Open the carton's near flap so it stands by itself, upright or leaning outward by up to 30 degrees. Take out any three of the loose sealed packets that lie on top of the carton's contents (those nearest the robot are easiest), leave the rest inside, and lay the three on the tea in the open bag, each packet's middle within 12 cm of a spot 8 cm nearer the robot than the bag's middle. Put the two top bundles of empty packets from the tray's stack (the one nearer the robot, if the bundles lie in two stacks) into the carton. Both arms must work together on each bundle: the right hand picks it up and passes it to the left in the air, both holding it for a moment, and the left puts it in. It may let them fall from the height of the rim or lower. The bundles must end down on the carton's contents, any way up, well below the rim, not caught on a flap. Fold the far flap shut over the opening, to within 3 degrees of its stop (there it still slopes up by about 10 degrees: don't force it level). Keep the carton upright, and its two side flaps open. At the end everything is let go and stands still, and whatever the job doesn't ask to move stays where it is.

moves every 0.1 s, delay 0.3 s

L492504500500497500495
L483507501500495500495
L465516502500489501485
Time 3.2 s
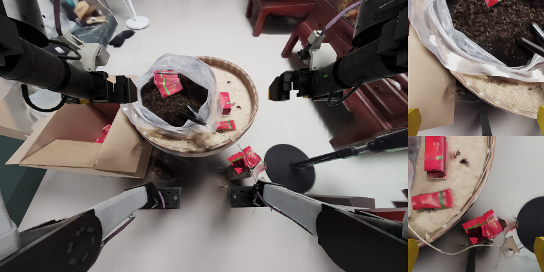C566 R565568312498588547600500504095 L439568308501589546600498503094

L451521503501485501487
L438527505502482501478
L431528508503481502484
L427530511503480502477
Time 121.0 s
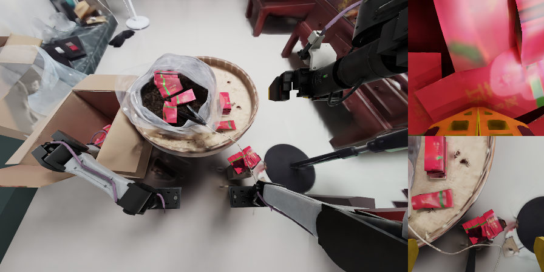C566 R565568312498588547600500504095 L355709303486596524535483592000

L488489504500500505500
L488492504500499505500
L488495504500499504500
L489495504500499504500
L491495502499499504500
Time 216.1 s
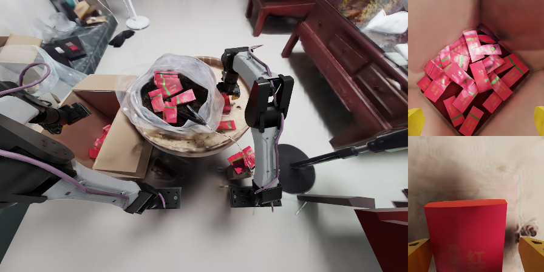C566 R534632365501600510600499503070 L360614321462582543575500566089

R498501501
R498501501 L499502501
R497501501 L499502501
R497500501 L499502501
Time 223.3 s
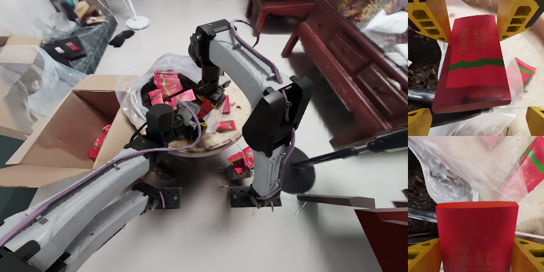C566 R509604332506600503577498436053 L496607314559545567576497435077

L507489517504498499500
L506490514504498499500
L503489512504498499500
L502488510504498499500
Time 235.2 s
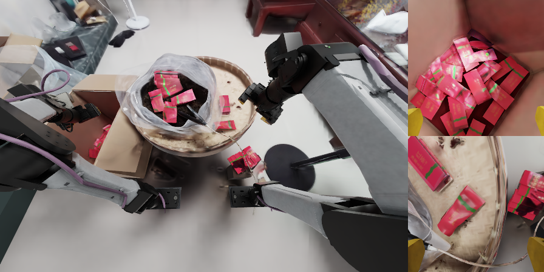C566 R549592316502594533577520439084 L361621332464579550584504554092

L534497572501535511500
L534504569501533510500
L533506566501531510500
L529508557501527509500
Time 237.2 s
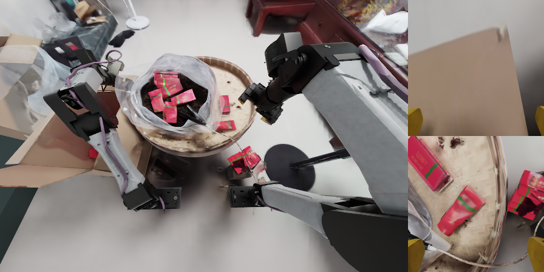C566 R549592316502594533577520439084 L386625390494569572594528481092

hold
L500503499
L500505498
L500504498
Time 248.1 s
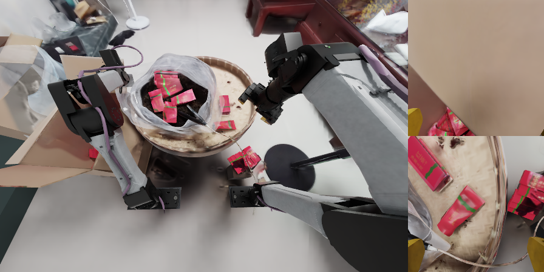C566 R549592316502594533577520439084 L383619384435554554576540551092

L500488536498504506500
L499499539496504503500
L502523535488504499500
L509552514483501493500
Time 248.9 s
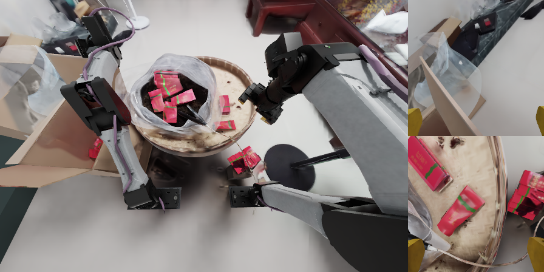C566 R549592316502594533577520439084 L377588399424528559565539565093

L520581503476508492500
L520581503476508492500
L519579501475508492500
L516578499476507492500
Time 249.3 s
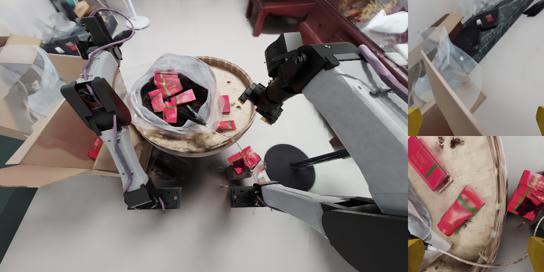C566 R549592316502594533577520439084 L377589398423529557564538567093

L514574498477506493500
L510537492490499493500
L504487485505491496500
L501468477512486496500
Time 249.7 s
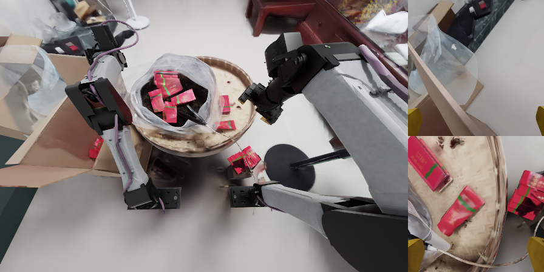C566 R549592316502594533577520439084 L379605397427541555568545558093

L501466468514482495500
L501466466515479496500
L500467466517478496500
L500468466518478496500
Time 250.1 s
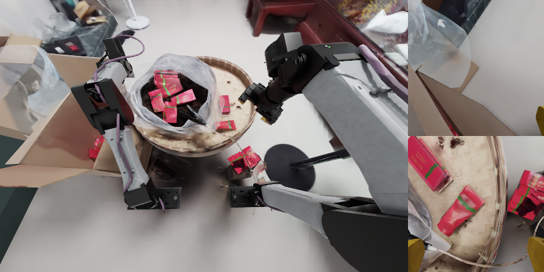C566 R549592316502594533577520439084 L381613394427548549568543559093

L500470464519479496500
L499471463520479496500
L499473464521479496500
L499474466522479497500
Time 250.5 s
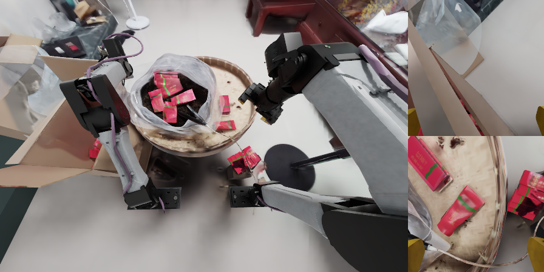C566 R549592316502594533577520439084 L382611385422548541559533574093

L499476468522480497500
L500476469522481498500
L499477471521483498500
L499477473519485498500
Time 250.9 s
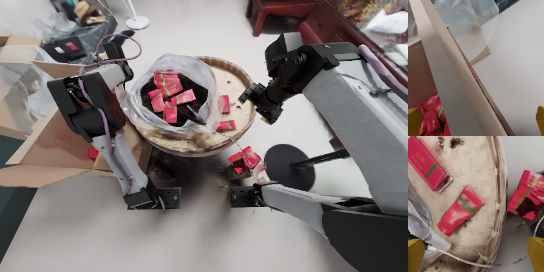C566 R549592316502594533577520439084 L383612375419548533547521586093

L498477474519487498500
L498477475518487498500
L497478475518487498500
L497477478519488498500
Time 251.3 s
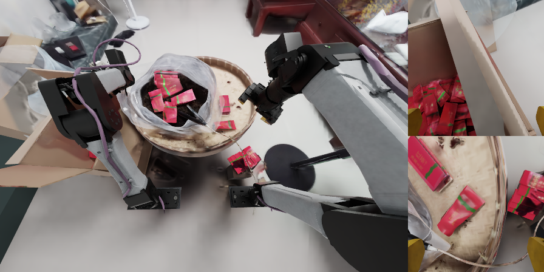C566 R549592316502594533577520439084 L384614366417550526536510593093

L495475477514491497500
L492473478511495495500
L489472479507498494500
L488475477505499493500
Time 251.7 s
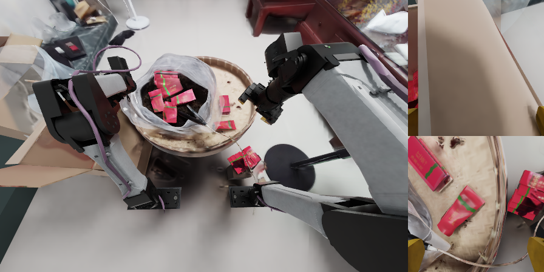C566 R549592316502594533577520439084 L386618359418553523528502596093

L489479477502501492500
L491484478500502492500
L491486480499503492500
L492487481499504492500
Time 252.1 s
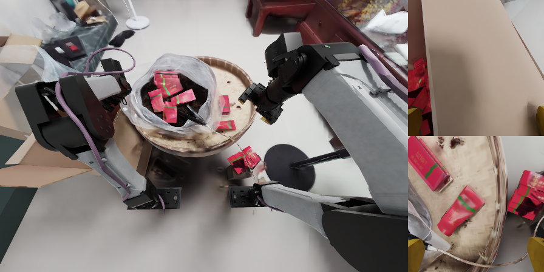C566 R549592316502594533577520439084 L385619353424560523529499596093

L492486483499505492500
L493485486500504492500
L493482489501504494500
L494478494502502497500
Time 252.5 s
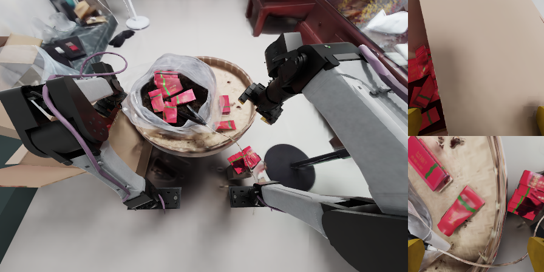C566 R549592316502594533577520439084 L383623347432570522533502595093

L494476496503502498500
L493476497504502499500
L491476498504501498500
L490476498504501498500
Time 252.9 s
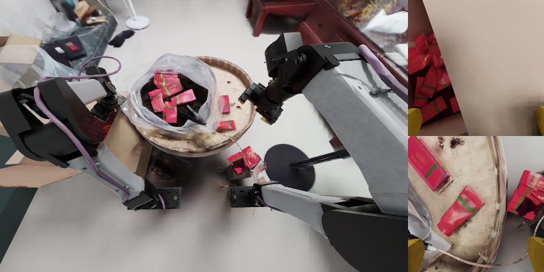C566 R549592316502594533577520439084 L383627343441578520537504593093

L490477497503501499500
L491477497
L491477498503499502500
L491477497503498502500
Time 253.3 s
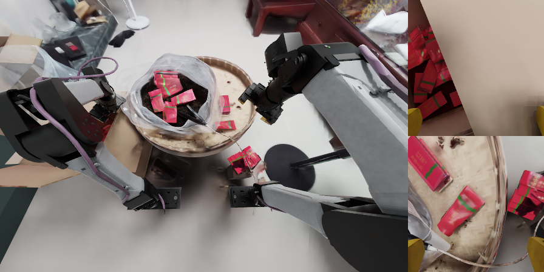C566 R549592316502594533577520439084 L383628342446581521541503591093

L491476497503498503500
L491476497503498503500
L491476497503498503500
L492477498503498503500
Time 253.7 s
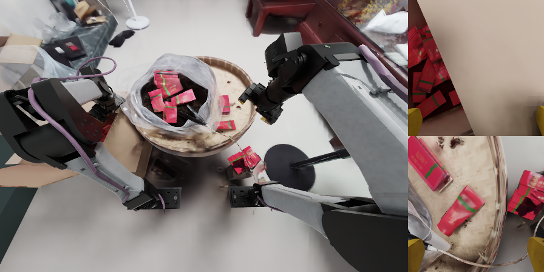C566 R549592316502594533577520439084 L383628342448582522542502591093

L493478502504498504500
L494481506505499504500
L496487507504499504500
L497493505503499503500
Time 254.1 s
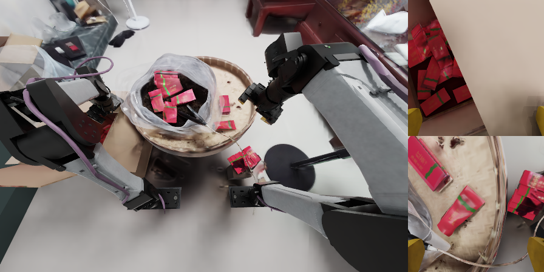C566 R549592316502594533577520439084 L382626340448583520541503591093

L498497505
L499499504
L499499503
L500500502
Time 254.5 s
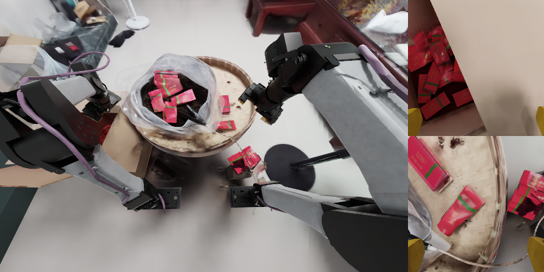C566 R549592316502594533577520439084 L381622340446581522540502591093

hold
hold
hold
L500502499
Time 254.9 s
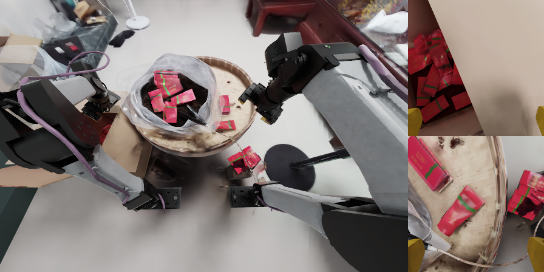C566 R549592316502594533577520439084 L380622341445580523540501592093

L500502499
L501502499
L501502500
L501502500
L500502499
L500502499
L501505499
L501508498
L501511497
L501514496
L502513496
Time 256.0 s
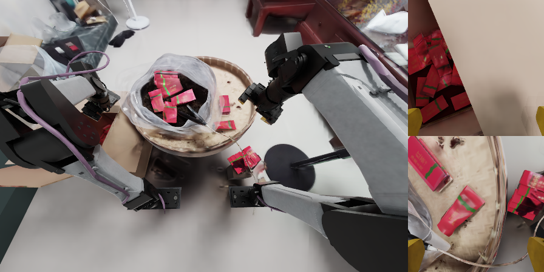C566 R549592316502594533577520439084 L380622341444580523540501592093

L502513497
L502514497498501498500
L502516496
L502517496
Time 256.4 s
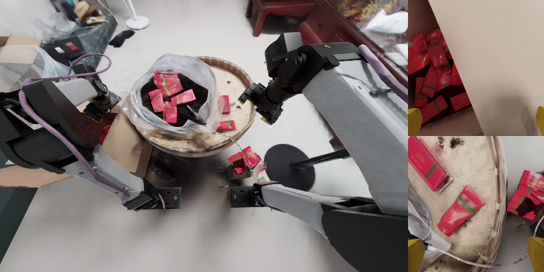C566 R549592316502594533577520439084 L380624341444580524540500592093

L502519496
L502520496498501498500
L502520496498501498500
L502522496498501498500
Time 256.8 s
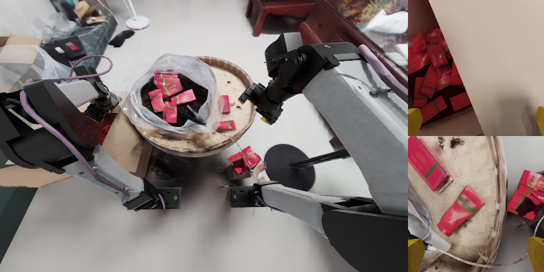C566 R549592316502594533577520439084 L380625341444580524540500592093

L502523495497501498500
L502522496497501498500
L502523495497501497500
L502525495497502497500
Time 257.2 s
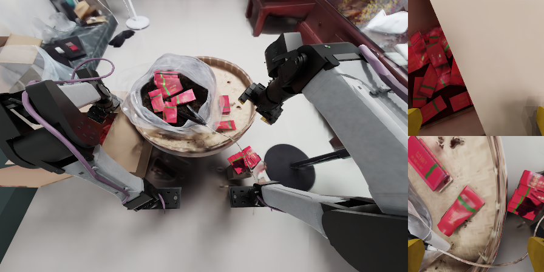C566 R549592316502594533577520439084 L381627340444579524540500592093

L502527494497502497500
L502528493496502497500
L503529492495501496500
L503529490494501495500
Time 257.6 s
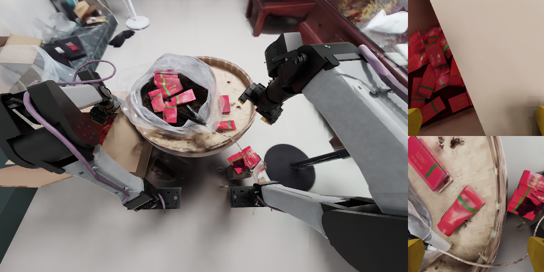C566 R549592316502594533577520439084 L380628340443578525540499592093

L504528490494501495500
L504528489493501495500
L505528489493502495500
L505528489493502495500
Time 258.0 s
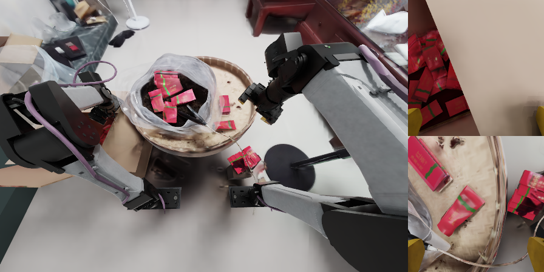C566 R549592316502594533577520439084 L380628341442577527540497592093

L500500500500500500500
L500500500
hold
hold
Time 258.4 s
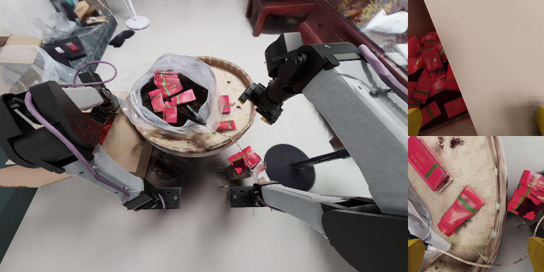C566 R549592316502594533577520439084 L380628342442577528540496592093

L500491500
L500482500
L500465494
L498448490500500499500
L496434476500500497500
L494422464501500496500
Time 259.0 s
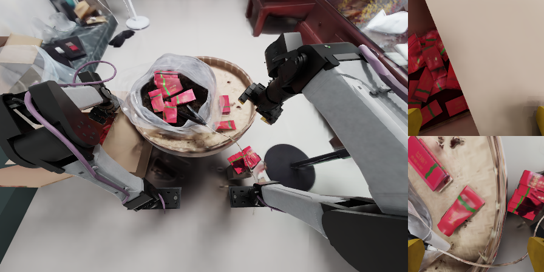C566 R549592316502594533577520439084 L380628341443578526540498592093

L495420451499500494500
L498425443497501492500
L501434438495501490500
L504440434494501489500
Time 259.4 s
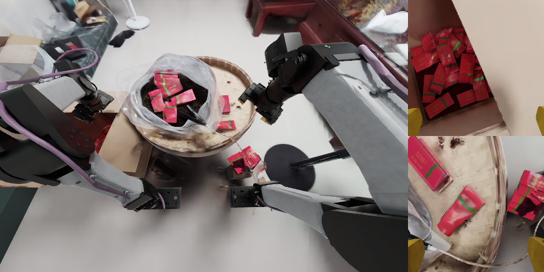C566 R549592316502594533577520439084 L377614333446581523537499593093

L506448429494499489500
L506453426496497490500
L507464422497493491500
L505471420499490493500
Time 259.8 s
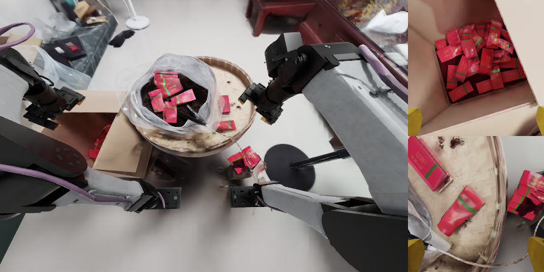C566 R549592316502594533577520439084 L372594313452586517532500595093

L504479423500490495500
L502484427501490497500
L503493438501494499500
L503500447501498499500
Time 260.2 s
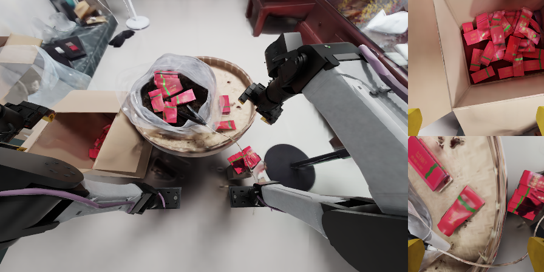C566 R549592316502594533577520439084 L369586287459591506519502598093

L502504460
L499502469502504503500
L498498481503506505500
L496494488503506506500
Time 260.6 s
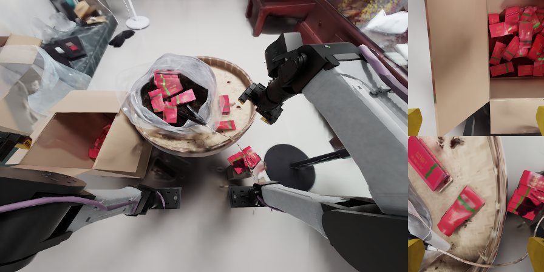C566 R549592316502594533577520439084 L367587264463593500507503600093

L496489497503505507500
L496488502503504507500
L498488504503504507500
L499487504502503506500
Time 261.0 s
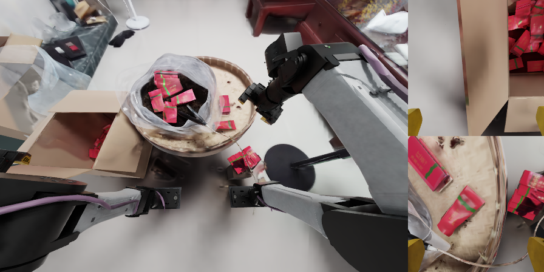C566 R549592316502594533577520439084 L367590255466594500507502600093

L499487503502502506500
L499487503502502506500
L499488503502502505500
L499492502502501504500
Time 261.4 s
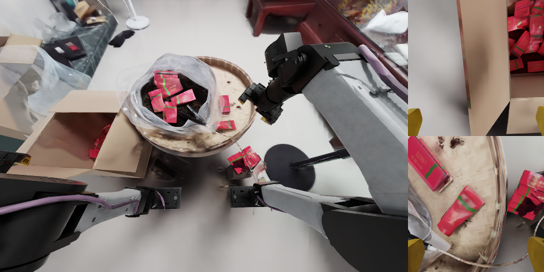C566 R549592316502594533577520439084 L367591255465594501509502600093

L499497501
hold
hold
hold
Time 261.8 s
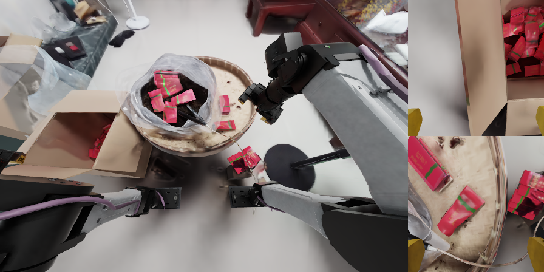C566 R549592316502594533577520439084 L367587256460592504511501599093

hold
L500516501
L500531503
L500532503
L497531506
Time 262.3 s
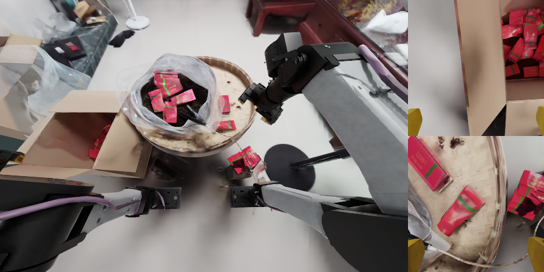C566 R549592316502594533577520439084 L366588256459591504511500599093

L493529509500499503500
L494521515500499503500
L494510521500499503500
L493498523500498504500
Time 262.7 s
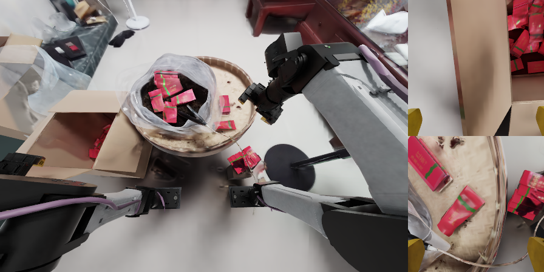C566 R549592316502594533577520439084 L368600256463593504511501599093

L495497522500497502500
L496497519499497501500
L495496516499496500500
L495496512500497500500
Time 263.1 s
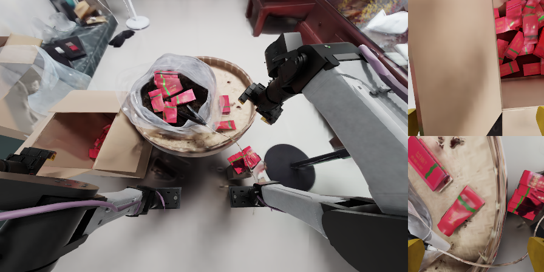C566 R549592316502594533577520439084 L368603262461592506513500599093

L497497512
L498497512
L498496513
L498497514
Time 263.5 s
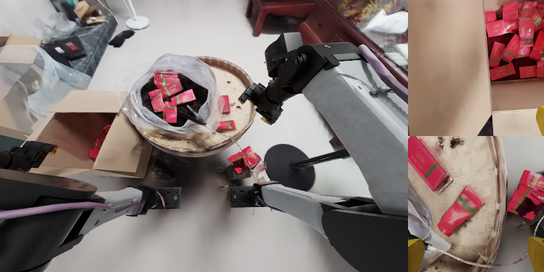C566 R549592316502594533577520439084 L368602266460592504511500599093

L499497513
L499497512
L499498511
L499499508
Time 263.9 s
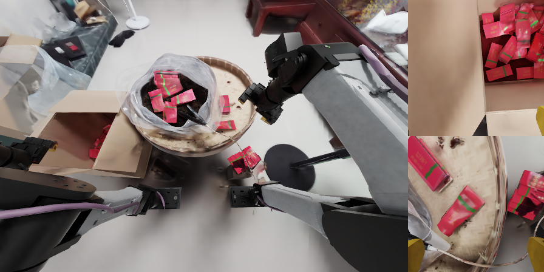C566 R549592316502594533577520439084 L368601269459591505511500599093

L499500505
L499500504
L499500504
L499500504
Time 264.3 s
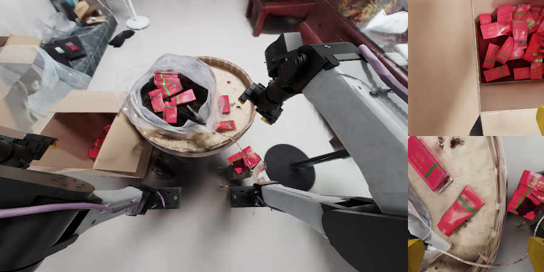C566 R549592316502594533577520439084 L368600272459591505511500599093

L499500504
L499500503
hold
hold
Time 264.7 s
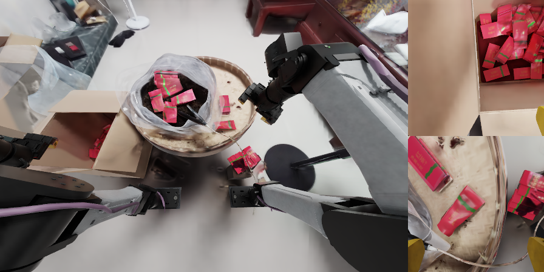C566 R549592316502594533577520439084 L368600272460591504511500599093

hold
hold
L499493491
L499486483
